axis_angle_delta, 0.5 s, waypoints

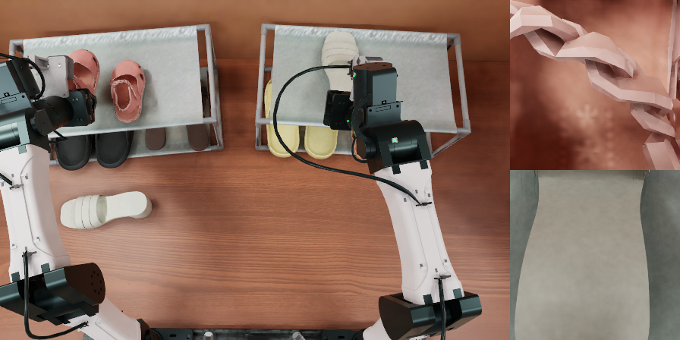R 494 -184 287, 65 -3 -76, -5 -100 0, 72. L 503 376 264, 62 0 -79, 3 -100 3, 53. Camera 152 6 969, 28 0 -96, 1 -100 0

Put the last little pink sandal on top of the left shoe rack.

right position: 0.0 0.0 0.0; rotation: 0.41 0.78 0.48 0.1; gripper: 7.3
left position: 0.7 0.8 -3.7; rotation: 0.33 0.62 0.71 4.8; gripper: 4.0
